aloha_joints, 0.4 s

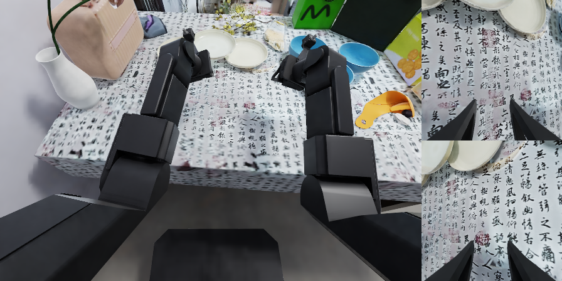R joints -31 3 -4 -77 -24 -8 76, 689 -198 114, 54 30 -79, -9 -91 -41, 40. L joints 37 6 -11 66 24 11 -70, 712 39 114, 47 -40 -79, -9 -91 41, 40. Torso joints 64. Base. Camera 218 24 543, 50 0 -87, 0 -100 0
[0.647, 0.101, -0.183, 1.157, 0.422, 0.200, -1.215, 0.40, -0.538, 0.055, -0.061, -1.339, -0.413, -0.140, 1.319, 0.40, 0.064, 0.000, 0.000, 0.000]

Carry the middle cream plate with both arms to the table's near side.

[0.647, 0.101, -0.183, 1.157, 0.422, 0.200, -1.215, 0.40, -0.538, 0.055, -0.062, -1.339, -0.412, -0.140, 1.319, 0.40, 0.064, 0.020, -0.004, 0.014]
